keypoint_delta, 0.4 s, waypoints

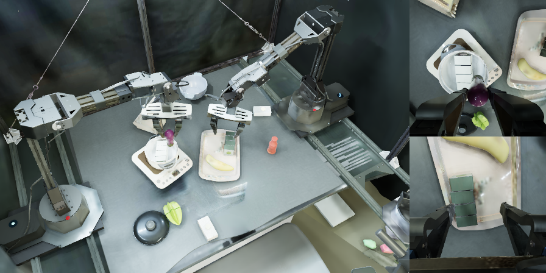R 74 926 754, -10 99 -4, -97 -9 20, 61. L -116 837 683, 0 100 0, 100 0 2, 27. Camera 1005, 0 78 63, 100 0 0

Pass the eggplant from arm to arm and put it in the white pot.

R506511496529495514518509505 L500500500473500500527500501
